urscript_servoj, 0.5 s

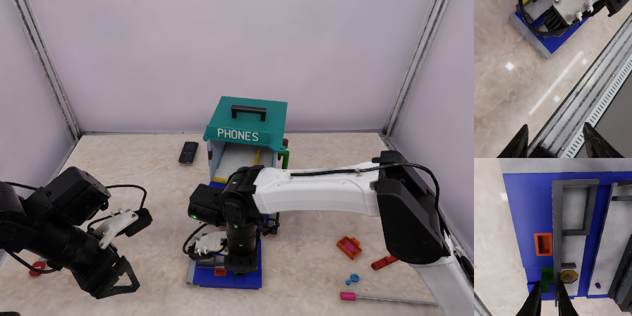R joints 66 130 107 -67 2 -20, 184 0 44, 2 0 -100, 100 -8 2, 17. L joints -50 53 46 -58 13 -9, 110 212 150, 9 -45 -89, -71 -65 26, 59. Camera -174 19 664, 76 -2 -65, -2 -100 0
servoj([1.1496, 2.2660, 1.8669, -1.1633, 0.0269, -0.3449]) # right
rq_move(209) # right
servoj([-0.8667, 0.9327, 0.8027, -1.0051, 0.2260, -0.1501]) # left
rq_move(93) # left

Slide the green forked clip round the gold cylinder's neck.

servoj([1.1612, 2.2598, 1.8607, -1.1680, 0.0178, -0.3088]) # right
rq_move(217) # right
rq_move(92) # left
